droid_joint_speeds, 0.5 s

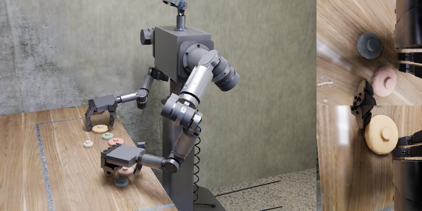R joints 92 -74 28 72 -88 -59 -64, 335 -292 27, -5 5 -100, -70 71 7, 80, tips -104 -29 156, -155 -122 149, -125 -136 152, -51 -80 42, -35 -101 41. L joints -136 -61 36 71 96 -61 18, 334 267 25, -5 -9 -99, 99 -16 -4, 92, tips -106 36 153, -150 134 147, -128 155 149, -47 84 40, -29 104 40. Torso joints 11. Base. Head 0 60. Camera 653 1704 878, -29 -89 -34, -95 31 0

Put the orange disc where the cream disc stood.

[0.00, 0.00, 0.00, 0.00, 0.00, 0.00, 0.00, 0.53, 0.000, 0.000, 0.000, 0.000, 0.000, 0.000, 0.000, 0.000, 0.000, 0.000, 0.000, 0.000, 0.000, 0.000, 0.000, 0.02, -0.03, -0.01, -0.03, 0.00, 0.00, 0.00, 0.51, 0.000, 0.007, -0.003, 0.009, -0.010, 0.002, 0.009, -0.010, 0.001, 0.000, 0.000, 0.000, 0.000, 0.000, 0.000, 0.000, 0.000, 0.000, 0.000, 0.00, 0.00]
